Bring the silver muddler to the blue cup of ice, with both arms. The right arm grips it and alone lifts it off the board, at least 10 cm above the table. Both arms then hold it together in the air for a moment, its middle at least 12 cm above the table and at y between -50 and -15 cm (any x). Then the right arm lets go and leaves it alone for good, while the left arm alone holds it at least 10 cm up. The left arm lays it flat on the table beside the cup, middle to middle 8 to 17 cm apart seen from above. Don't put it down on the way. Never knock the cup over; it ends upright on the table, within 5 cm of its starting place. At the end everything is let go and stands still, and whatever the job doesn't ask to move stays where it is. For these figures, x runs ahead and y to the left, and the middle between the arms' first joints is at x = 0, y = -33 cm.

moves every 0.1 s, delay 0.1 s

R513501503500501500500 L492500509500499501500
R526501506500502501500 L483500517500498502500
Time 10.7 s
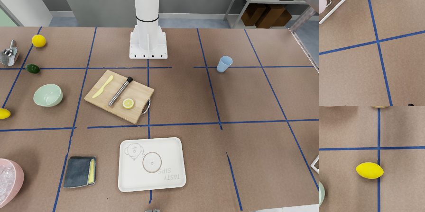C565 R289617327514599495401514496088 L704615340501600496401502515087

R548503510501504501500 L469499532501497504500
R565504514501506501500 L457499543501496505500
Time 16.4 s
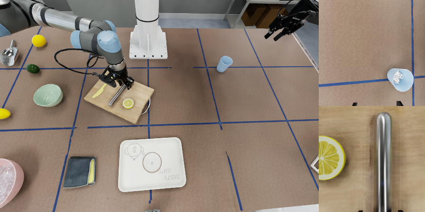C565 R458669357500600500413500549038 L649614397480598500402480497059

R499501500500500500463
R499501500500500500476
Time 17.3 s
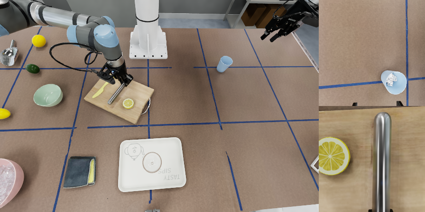C565 R459659357504600499411504545025 L639614393478597500403478497059

R531409513494477475490 L398496465499500508500
R544410520494474472490 L392496464499500508500
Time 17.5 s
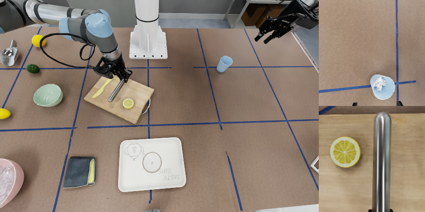C565 R461649358513599498408513538025 L628614389475597499403475497059

R561425528493473471490 L389496464500500508500
R573440535493473470490 L388496464500500508500
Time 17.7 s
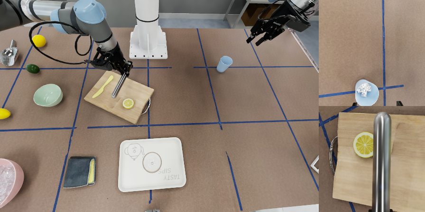C565 R467639361525597497407525527025 L615613385472596499404472497059

R575459536493475472490 L388496464500500508500
R575474537494477475490 L388496464500500509500
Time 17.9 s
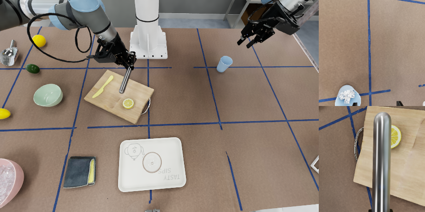C565 R476632364537593498408537516025 L602613381469595499405469497059

R563484531495481479490 L387497464499500509500
R551493525496485484490 L388498464499500508500
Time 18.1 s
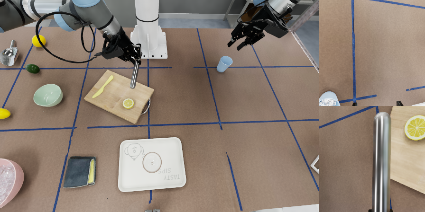C565 R485629369546589499412546506025 L588612376465594499406465497059

R535496517498490489490 L388499465499500508500
R522498511499494493490 L388499465500500508500
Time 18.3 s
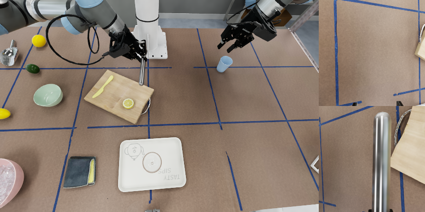C565 R490629371552586500414552500025 L575612372462592499408462497059

R512498506499496496490 L388499466500500508500
R506498503 L388500466500500508500
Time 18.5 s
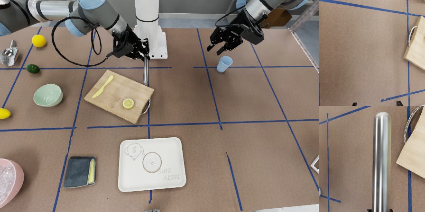C565 R493629372554584501416554498025 L562612368459591499409459497059

R503498502 L387500467500500508500
R502499501 L387501467500500508500
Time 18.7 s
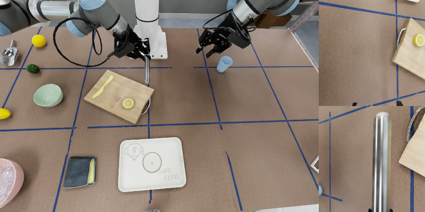C565 R493629373554584501416554497025 L548613364456590499410456497059

R502499501 L387502468500500508500
L387504470500500508500
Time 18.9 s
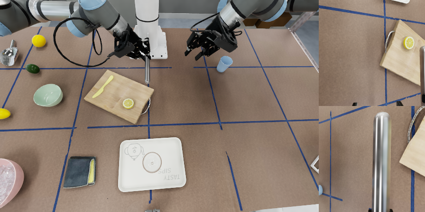C565 R493629373555584502416555497025 L535613360453588499412453497059

L395505474500500507500
L403507478500500507500
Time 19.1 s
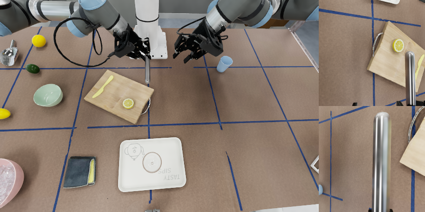C565 R493629373555584502416555497025 L522614356450587499413450497059

L421507484500500506500
L437507489500500505500
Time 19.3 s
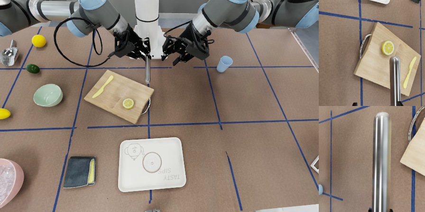C565 R493629373555584502416555497025 L510614354448585499415448497059

L458505494500500503500
L474503497
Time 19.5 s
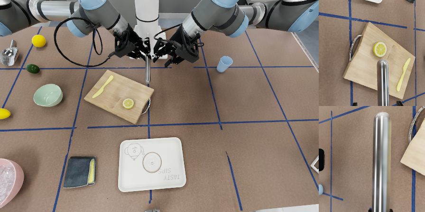C565 R494628373555584502416555497025 L503615353446584499416446497059

L486502499
L492501500
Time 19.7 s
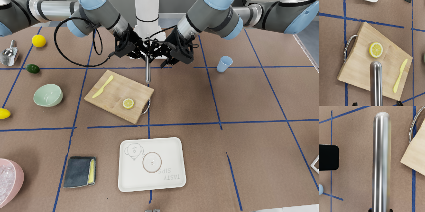C565 R494628373555584502416555497025 L501616352446584499416446497059

L496500500
L497500501
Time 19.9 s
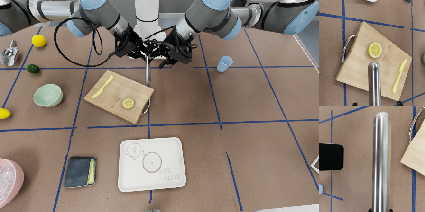C565 R494628373555584502416555497025 L500616352446584499416446497059

L498500501
hold
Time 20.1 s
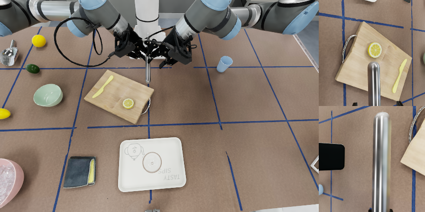C565 R494628373555584502416555497025 L500616352446584499416446497059

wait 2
L494511500
L490522500
L484533500
L479541500499499500500
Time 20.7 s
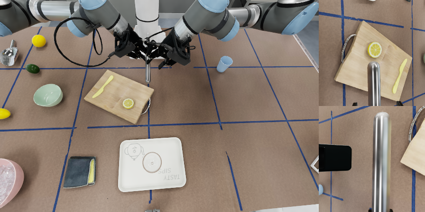C565 R494628373555584502416555497025 L499619352446584499416446497059

L479539500
L481534500
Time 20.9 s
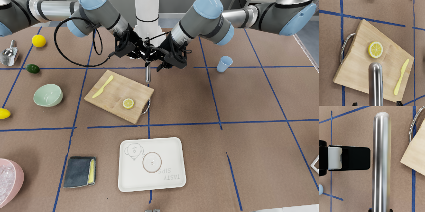C565 R494628373555584502416555497025 L496624352446584498416446497059

L487523500
L492514500
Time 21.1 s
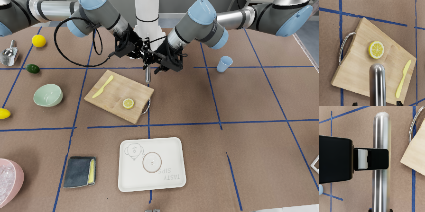C565 R494629373555584502416555497025 L494628353446584498416446497059

L495507499500500500460
L498503499500500500460
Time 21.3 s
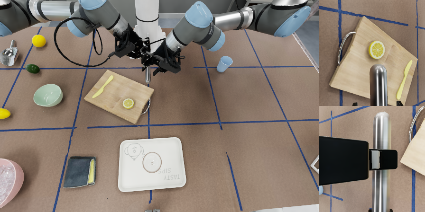C565 R494629373555584502416555497025 L493629353446584497416446497059

L499501499500500500460
hold
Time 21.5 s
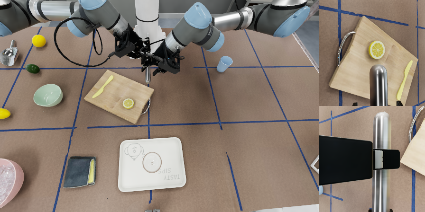C565 R494629373555584502416555497025 L493630352446584497416446497043

L500500500500500500460
L500500500500500500473
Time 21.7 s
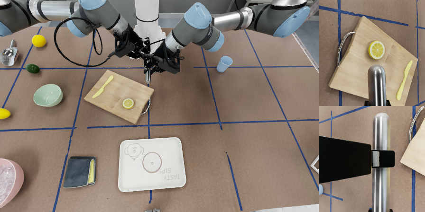C565 R493629373555584502416555497025 L493630352446584497416446497025

L500500500500500500474
L500500500500500500474
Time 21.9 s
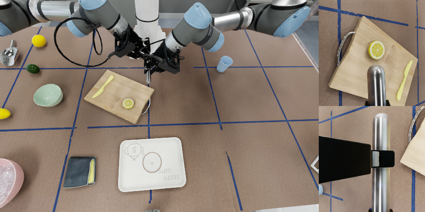C565 R493629373555584502416555497025 L493630352446584497416446497025

L500500500500500500474
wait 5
R500499500500500500536
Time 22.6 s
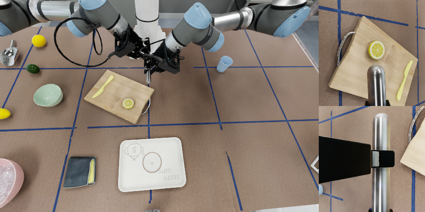C565 R493629373555584502416555497025 L493630352446584497416446497025

R499499500500500500536
R499499500500500500536
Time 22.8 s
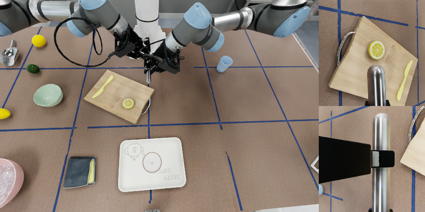C565 R493629373555584502416555497025 L493630352446584497416446497025

R499499500500500500536
R494493500500500500534
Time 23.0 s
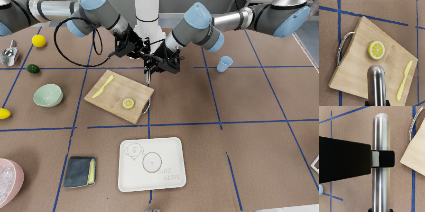C565 R493628373555584501416555497042 L493630352446584497416446497025

R490487500500500500519
R479477500
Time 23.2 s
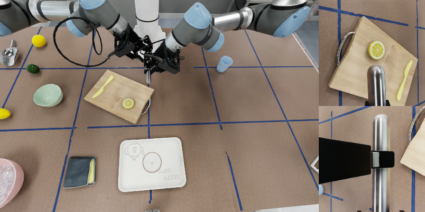C565 R493628373555584501416555497061 L493630352446584497416446497025

R469469499
R454464499500500504500 L508500503500500499490
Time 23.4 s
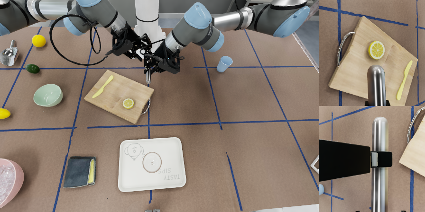C565 R490625373555584501416555497060 L493630352446584497416446497025

R442461498500500507500 L516500506500500497490
R430463498500500512500 L533501513500500494490
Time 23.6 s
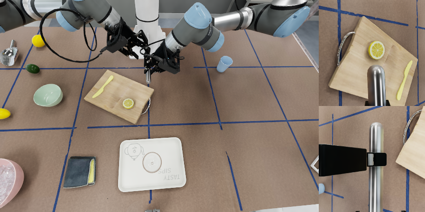C565 R485620372553584501416553497061 L493630353446584497416446497025

R423466498500500515500 L548501519500500491490
R418472497500500518500 L567502526501500487490
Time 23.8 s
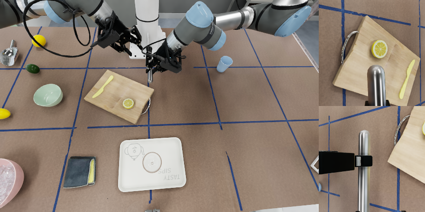C565 R476616372549587501413549497061 L497630354448586497414448497025

R416476497500500519500 L582503532501500484490
R422482498500500518500 L592505537501500482490
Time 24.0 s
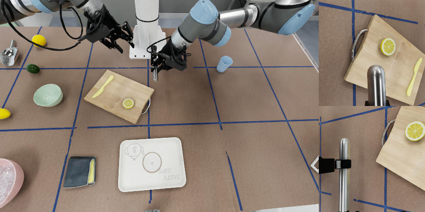C565 R466612372542591501409542497061 L506630357453588498412453497025

R428486498500500517500 L599507539501500481490
R442490499500500514500 L602510541501500480490
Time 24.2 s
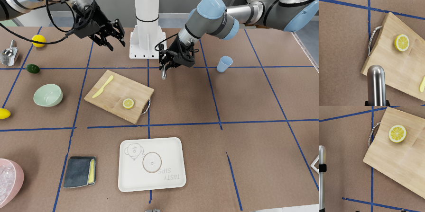C565 R457610371535594501406535497061 L517631361460592498408460497025

R454493499500500511500 L604512541501501480490
R469496500500500508500 L604516541501501480490
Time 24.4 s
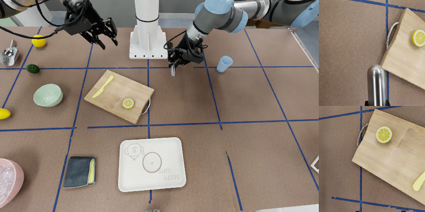C565 R450609371530596501405530497061 L529633366468595498405468496025

R481498500500500505500 L603519541501501480490
R490499500 L602525540501500480490
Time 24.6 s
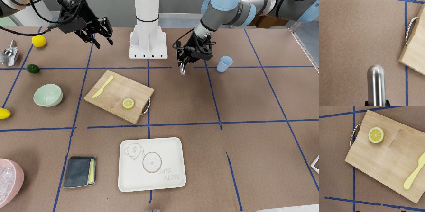C565 R446609371527596501404527497061 L542635371476597499403476497025

R495500500 L601530540501500479490
R498500500 L597539538501500481490
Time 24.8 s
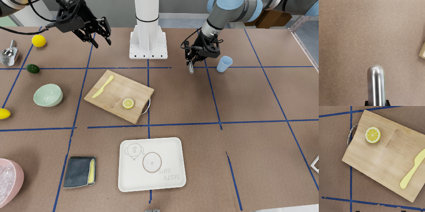C565 R445609371526597501403526497061 L554638375484599499401484497025

L593547537501500482490
L582560532501500487490
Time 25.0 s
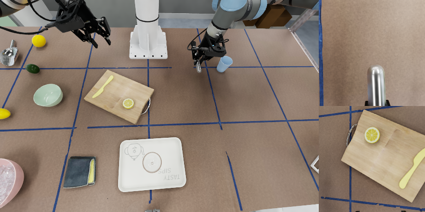C565 R445609371526597501403526497061 L566643380492600499400492496025

L572571529501500491490
L555577521500500495490
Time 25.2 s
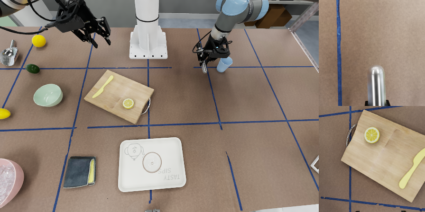C565 R445609371525597501403526497061 L573648383497600500400497497025

L540578515
L526567510
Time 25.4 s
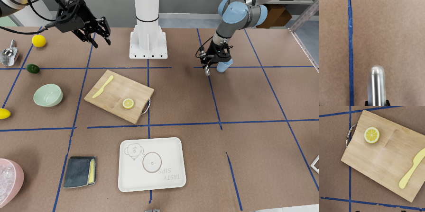C565 R445609371525597501403525497061 L581660386499600500400499497025

L516556506
L509539503
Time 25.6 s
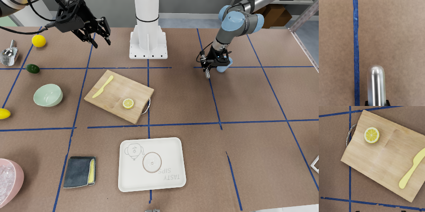C565 R445609371525597501403525497061 L583666387500600500400500497025

L505526502
L502515500
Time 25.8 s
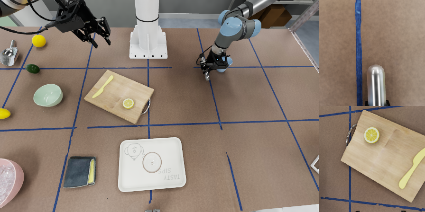C565 R445609371525597501403525497061 L585672387500600500400500497025

L500508500
L500504500
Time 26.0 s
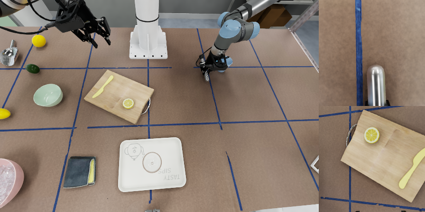C565 R445609371525597501403525497061 L585674387500600500400500497025

L500502500
hold
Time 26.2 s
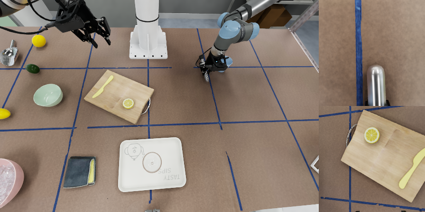C565 R445609371525597501403525497061 L585674387500600500400500497025

hold
L500500499500500500534
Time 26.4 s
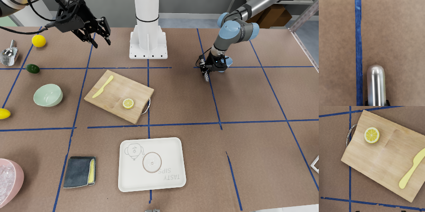C565 R445609371525597501403525497061 L585675387500600500400500497025

L500499499500500500534
L500499500500500500534
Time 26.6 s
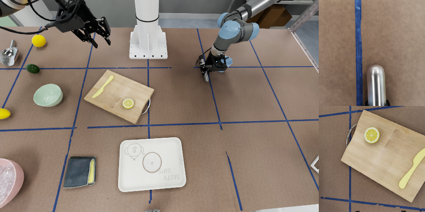C565 R445609371525597501403525497061 L585675387500600500400500497025

L500499500500500500534
L500492500500500500525
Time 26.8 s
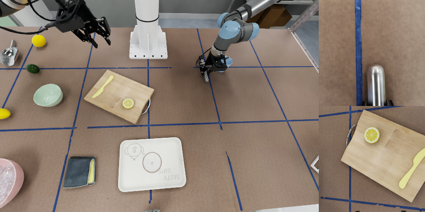C565 R445609371525597501403525497061 L585675387500600500400500497051

L500485500500500500509
L500471502
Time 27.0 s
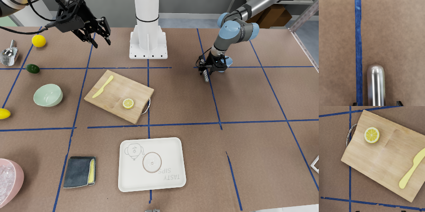C565 R445609371525597501403525497061 L585674387500600499400500497059

L501458504
L501441511
